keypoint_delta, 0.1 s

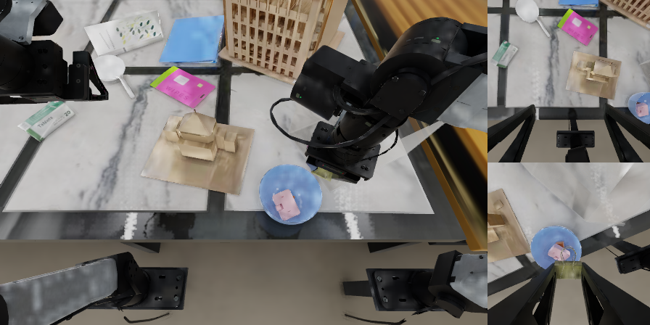R 156 371 198, 0 99 12, 90 5 -43, 38. L -279 250 269, 1 89 45, 100 -2 3, 98. Camera 556, 0 87 50, 100 0 0

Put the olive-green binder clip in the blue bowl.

R492522491488500475479502492 L500500500504499500495500500
